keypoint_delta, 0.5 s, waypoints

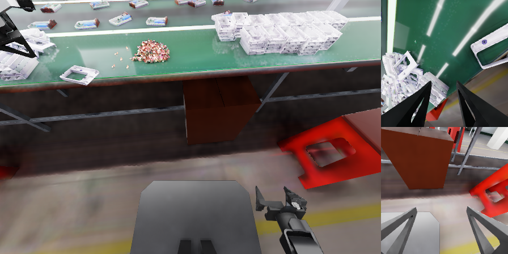R 309 520 24, 10 51 86, 99 -15 -2, 99. L -478 187 374, -16 93 32, 61 35 -71, 49. Base. Camera 265, 0 87 50, 100 0 0

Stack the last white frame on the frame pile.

R500500500500500500500500500 L541510508477502452538516494
